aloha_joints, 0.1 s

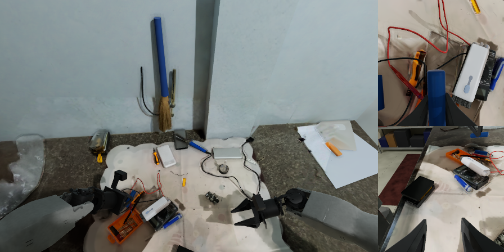R joints -30 -58 72 96 -37 18 49, 381 -109 147, -15 93 -33, 99 15 -2, 39. L joints 14 71 -53 -107 74 29 -1, 456 293 122, 39 -42 -82, -45 -86 23, 17. Torso joints -186. Base. Camera 159 60 850, 69 0 -72, 0 -100 0
[0.245, 1.240, -0.917, -1.863, 1.284, 0.498, -0.018, 0.19, -0.515, -1.021, 1.262, 1.671, -0.645, 0.313, 0.859, 0.43, -0.186, 0.000, 0.000, 0.000]

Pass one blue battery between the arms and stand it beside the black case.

[0.245, 1.241, -0.940, -1.878, 1.198, 0.452, 0.050, 0.05, -0.532, -1.003, 1.254, 1.682, -0.645, 0.285, 0.859, 0.44, -0.186, 0.000, 0.000, 0.000]
